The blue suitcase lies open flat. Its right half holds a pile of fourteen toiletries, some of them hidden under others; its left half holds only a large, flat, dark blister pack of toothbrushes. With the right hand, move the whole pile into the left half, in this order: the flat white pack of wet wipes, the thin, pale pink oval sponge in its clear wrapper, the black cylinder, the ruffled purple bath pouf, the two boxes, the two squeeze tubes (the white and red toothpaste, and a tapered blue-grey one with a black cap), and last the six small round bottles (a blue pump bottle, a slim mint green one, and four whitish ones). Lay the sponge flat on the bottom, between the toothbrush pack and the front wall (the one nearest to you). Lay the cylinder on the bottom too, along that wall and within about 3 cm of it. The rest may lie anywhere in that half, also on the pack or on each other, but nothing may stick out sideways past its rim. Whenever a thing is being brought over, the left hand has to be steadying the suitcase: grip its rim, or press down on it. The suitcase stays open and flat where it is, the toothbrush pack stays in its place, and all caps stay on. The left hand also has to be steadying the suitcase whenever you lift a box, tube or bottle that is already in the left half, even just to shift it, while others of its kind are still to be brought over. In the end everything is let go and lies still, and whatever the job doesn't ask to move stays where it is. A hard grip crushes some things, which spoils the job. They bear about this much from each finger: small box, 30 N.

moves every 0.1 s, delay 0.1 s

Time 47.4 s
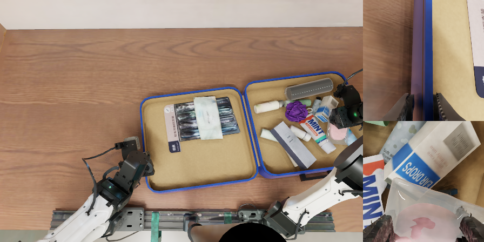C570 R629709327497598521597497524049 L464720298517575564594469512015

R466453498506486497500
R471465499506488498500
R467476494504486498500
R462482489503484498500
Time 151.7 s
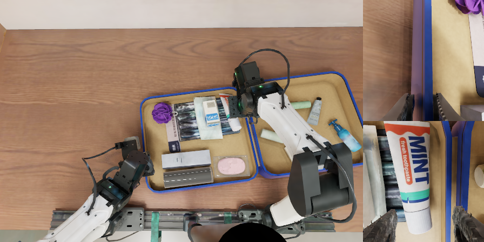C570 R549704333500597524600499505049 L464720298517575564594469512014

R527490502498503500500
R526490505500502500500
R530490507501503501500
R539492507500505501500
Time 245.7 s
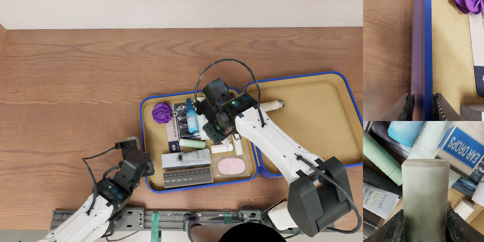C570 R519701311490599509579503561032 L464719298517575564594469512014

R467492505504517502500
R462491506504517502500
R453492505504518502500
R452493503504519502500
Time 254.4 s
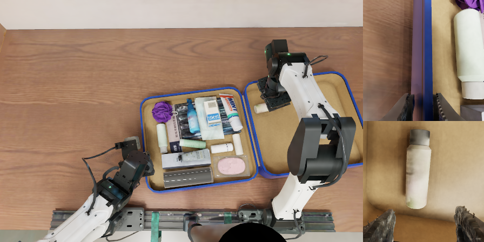C570 R572704339516599503528498404052 L464719298517575564594469512014

R514500513502505497500
R516500513502505497500
R513500512502504497500
R510499512502503497500
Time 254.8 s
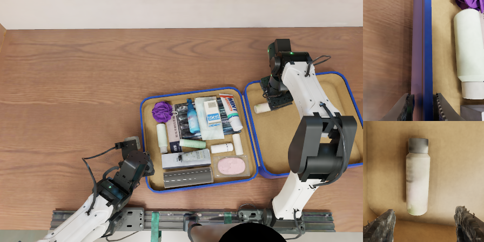C570 R574704340517599502525498403052 L464719298517575564594469512014

R507499511502502497500
R506499511502501497500
R506499511502501497500
R506499510502501497500
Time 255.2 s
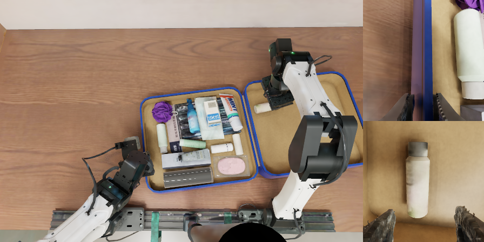C570 R575704340518598502524498403052 L464719298517575564594469512014

R505500508
R504500505
R503500504
R502499503
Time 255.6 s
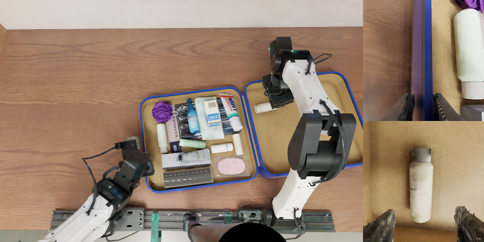C570 R576704342520598503523498403052 L464719298517575564594469512014

R500499503
R500500501
hold
hold
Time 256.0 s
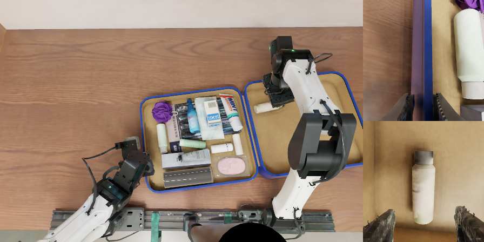C570 R576704342520598504523499403052 L464719298517575564594469512014

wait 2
R501512497498500501500
R502524494496500501500
R502535492495500501500
R501541488494500501500
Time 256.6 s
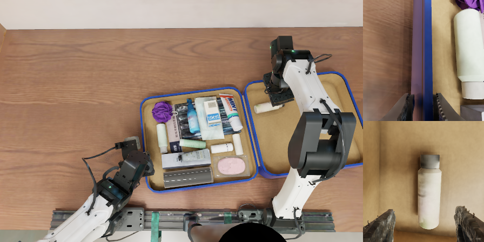C570 R577708344520598505522501402052 L464719298517575564594469512014

R500535487494500501500
R499529489495500501500
R499524491497499501500
R498522492497499501500
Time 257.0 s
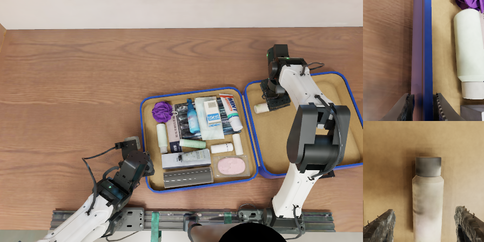C570 R578716344520598505522500402052 L464719298517575564594469512014

R498517489496499501500
R498516490496499501500
R498515491497499501500
R498517491497499501500
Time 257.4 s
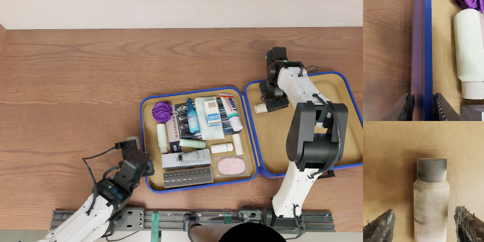C570 R578719345520598506522501402052 L464719298517575564594469512014

R498515489496500501500
R498515490496500501500
R498515492497499501500
R498513491497499501500
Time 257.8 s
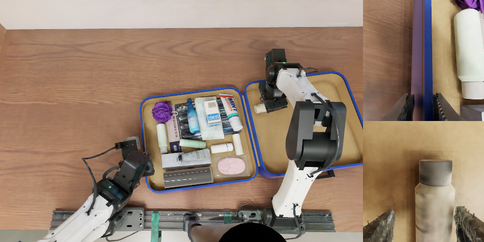C570 R578721346520598506522502402052 L464719298517575564594469512014

R498511489496499501500
R498509489496499501500
R498509489496499501500
R498509489496499501500
R498509489496499501494
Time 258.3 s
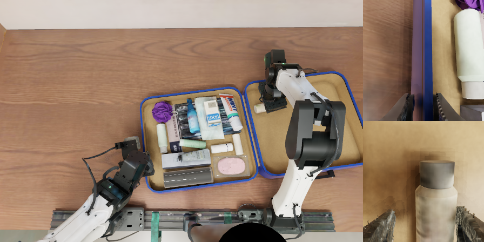C570 R578723345520598506522501402052 L464719298517575564594469512014

R498507492497500501494
R498504495498500501489
R498502497499500501489
R498501498500500501489
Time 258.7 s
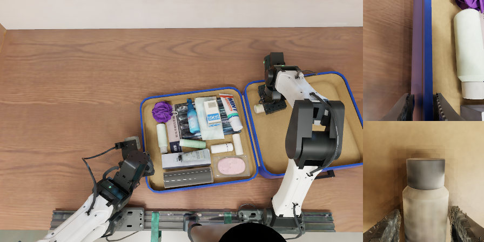C570 R577724343520598503522499402038 L464719298517575564594469512014

R499500499500500501489
R499499500500500500489
R499499501500500500489
R499499501500500500494
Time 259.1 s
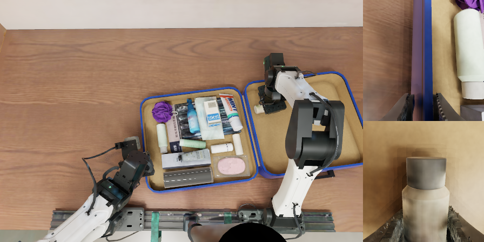C570 R577725343520598503522499402033 L464719298517575564594469512014

R499499501500500500494
R499499501500500500494
R499499501500500500504
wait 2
R500499502
R500499502
R500499502
R500499502
R500499502
R500499502
R500499502
R500499502
hold
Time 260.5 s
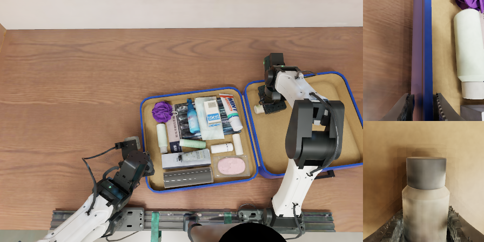C570 R577725343520598503522498402033 L464719298517575564594469512014

R500492504502500500500
R500486506503500500500
R501474509505500500500
R501464511506500500500
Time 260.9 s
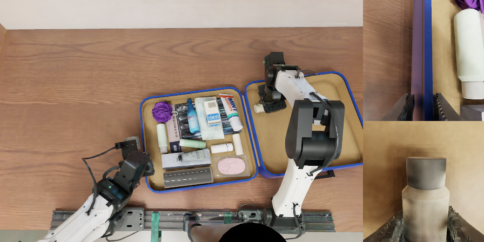C570 R577723343519598503522498402033 L464719298517575564594469512014

R500447514508499499500
R500431518511499499500
R490434509510494499500
R479444498507489500500
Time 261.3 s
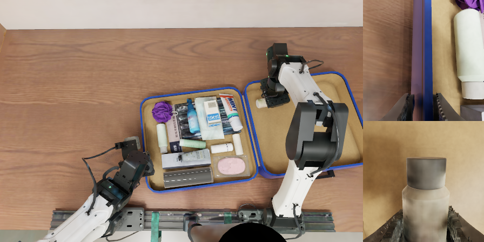C570 R577711346519598504522500402033 L464719298517575564594469512014

R473458487502486500500
R465470485500482501500
R463476485500480501500
R468479486501482501500
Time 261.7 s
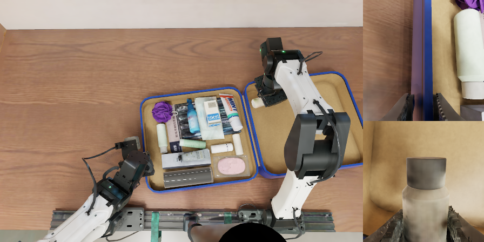C570 R567703341517598503537496407033 L464719298517575564594469512014

R466483484501481501500
R464488480501480501500
R469491481500483501500
R468491481500482502500
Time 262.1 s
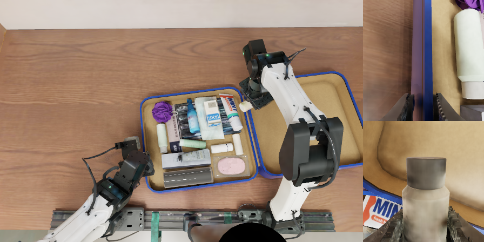C570 R554701337515599505555496416033 L464719298517575564594469512014

R467491482501481502500
R470490483502483502500
R467490483503482502500
R465490484503481502500
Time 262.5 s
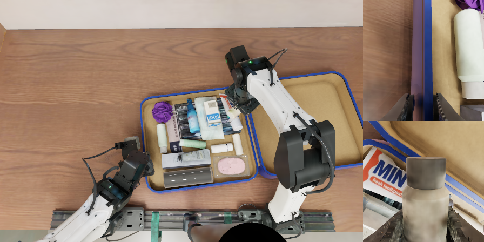C570 R544701333513599506568496427033 L464719298517575564594469512014

R470491485503483501500
R468492485503482502500
R467492484503481502500
R471491485503483502500
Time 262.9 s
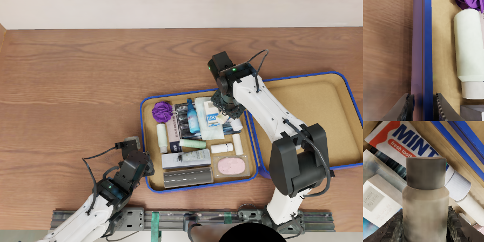C570 R532701330510599508581497441033 L464719298517575564594469512014

R469490484503482502500
R467490484503481502500
R471490486503483502500
R467490486504482502500
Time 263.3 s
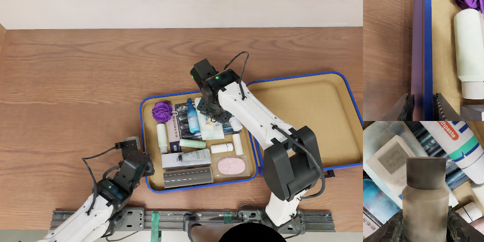C570 R521701325508599509590497457033 L464719298517575564594469512014

R465490488505481502500
R468490490505483502500
R466490491505482502500
R463490492505481502500
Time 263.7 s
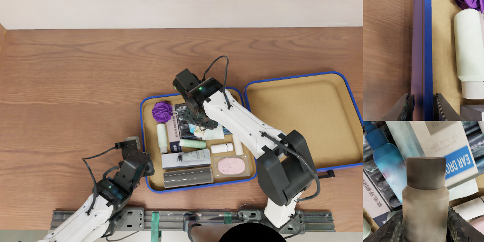C570 R511701321505599512596498474033 L464719298517575564594469512014

R466491494505483502500
R465498492504482501500
R465504491503481500500
R469504492503483500500
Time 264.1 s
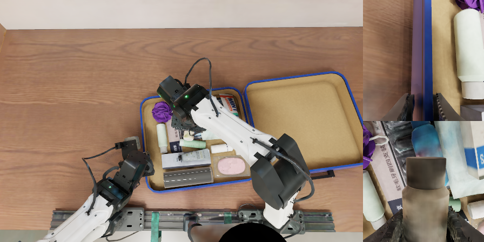C570 R500701317502599515600500492033 L464719298517575564594469512014

R473512491502484499500
R476520492502485499500
R480522492502487498500
R489527493501490498500
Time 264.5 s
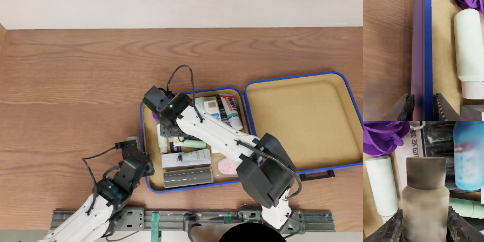C570 R490707315499599516600500507033 L464719298517575564594469512014

R498528496501494498500
R505528496500497497500
R506527496500498496500
R505522497501498497500
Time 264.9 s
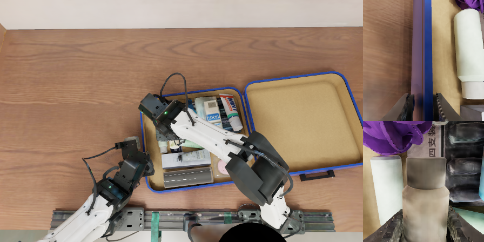C570 R488714315498599517599501511033 L464719298517575564594469512014

R504519497
R506514496501498498500
R505513496
R505513496
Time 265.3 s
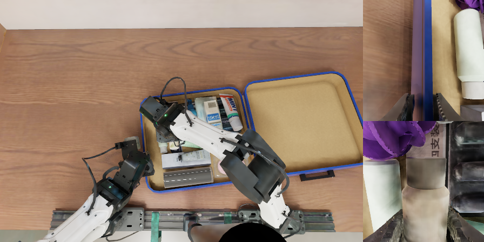C570 R488718315497598518599501511033 L464719298517575564594469512014

R505513497
R506512496501499497500
R505512496
R504512497501499498500
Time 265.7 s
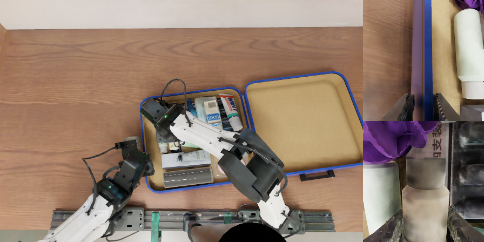C570 R487720316496598518599502511033 L464719298517575564594469512014

R504511497
R506509496
R506507495
R506506496
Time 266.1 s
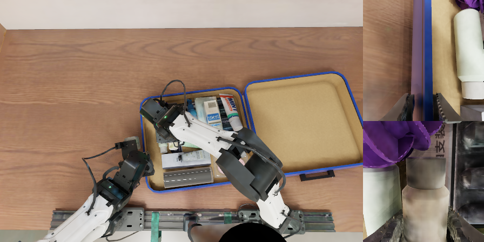C570 R487721316496598518599502511033 L464719298517575564594469512014

R506506496
R505504497
R503501499
hold
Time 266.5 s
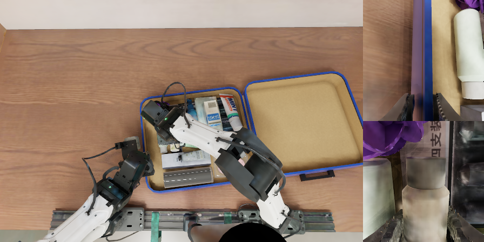C570 R488723315498598518599500511033 L464719298517575564594469512014

hold
hold
hold
hold
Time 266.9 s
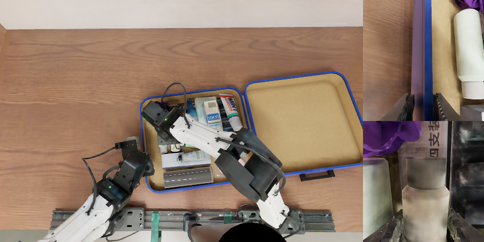C570 R489723315498598518599499512033 L464719298517575564594469512014

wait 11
R500499500501500501514
R500499500501500501510
R500498500500500500505
R499496500
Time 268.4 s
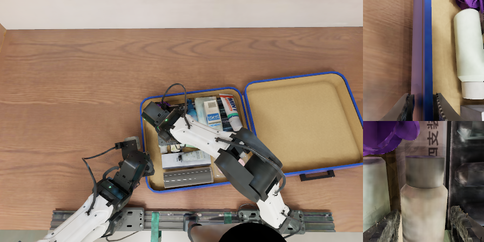C570 R489723315498598519599499512043 L464719298517575564594469512014

R498496500
R498496501
R498497501
R495490503501500502500
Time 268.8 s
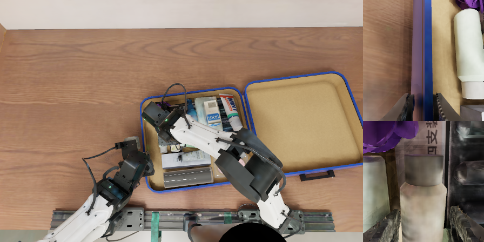C570 R489723315499598518599499512043 L464719298517575564594469512014

R493483505502500503500
R490471508503500504500
R488462509504500505500
R489455510505500506500
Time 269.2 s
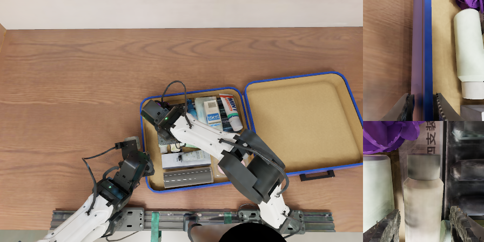C570 R488717315498598519599500512043 L464719298517575564594469512014

R491453510504500506500
R492455509504500505500
R507465507502500502500
R523475504500500499500
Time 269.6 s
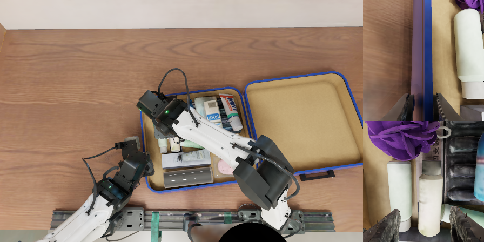C570 R487703316494597522599503513043 L464719298517575564594469512014

R534480501498500497500
R531487503
R535497501498500497500 L500500500500500500526
R540505498496500496500 L500500500500500500526
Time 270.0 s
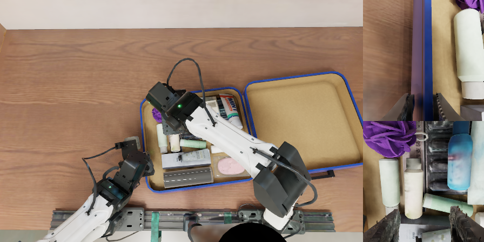C570 R496694316495597523599502513043 L464720298517575564594467513026

R547507497496500495500 L500500500501502502514
R536505498496500497500 L500500500501503504500
R535505499497499498500 L499500500501503504500
R538507500497499499500 L499500500501503504500
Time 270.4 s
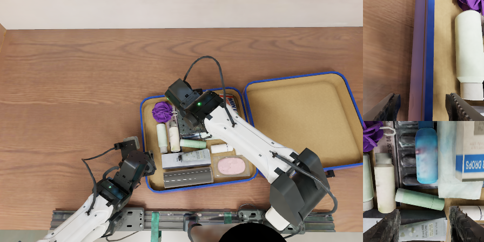C570 R508694316498598522599499512043 L464720298517575564593466515039

R544509501497499499500 L499500500501503503500
R529507501 L500500500501502503500
R528507501498498500500 L500497502502501501500
R533508501498498501500 L499492504
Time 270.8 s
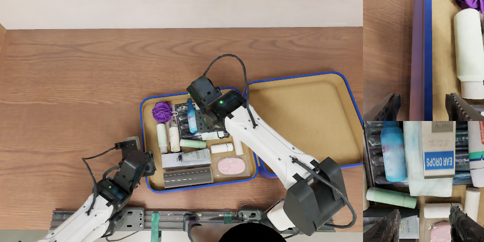C570 R520693317500597523599498511043 L464720298517575564594469512039

R543508502 L500489505503500499500
R530507501498498501500 L501489505503500498500
R528507501498497501500 L501484507504499497500
R532509501497497501500 L500482506504499498500
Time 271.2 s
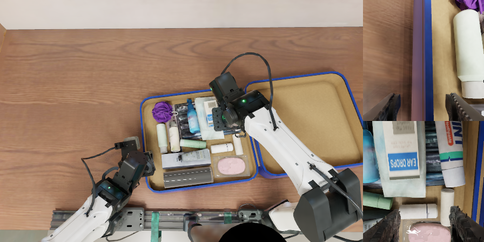C570 R532693318500597524599497511043 L463719298516575565595470511039

R541509501497498501500 L500478508504499497500
R529508500498498501500 L502477510505499497500
R528508500498497501500 L502472511506499496500
R531508501498497502500 L501469510505500496500
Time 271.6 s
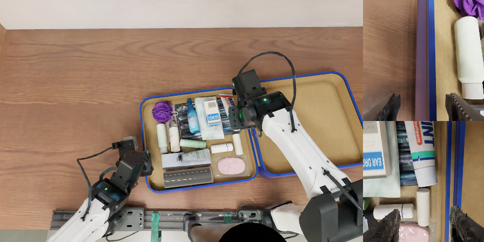C570 R544693319501597525599496510043 L462716298515574566595470512039

R540508501497497502500 L500463511506499496500
R527508499497497502500 L503468510506500496500
R526508499497496502500 L502470507505501496500
R530509499497496502500 L498472504502501497500
